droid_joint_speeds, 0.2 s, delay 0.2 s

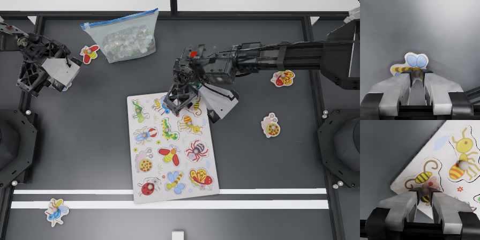R joints -19 32 0 1 61 -155, 134 -36 20, -2 -2 -100, -73 68 1, 11. L joints 58 -2 54 0 39 86, 195 342 16, -2 1 -100, -88 48 2, 11. Camera -130 -13 704, 29 1 -96, 0 -100 -1

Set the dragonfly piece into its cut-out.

[0.00, -0.01, -0.04, -0.01, 0.00, 0.01, 0.58, -0.01, -0.12, -0.06, 0.01, 0.06, -0.04, 1.00]
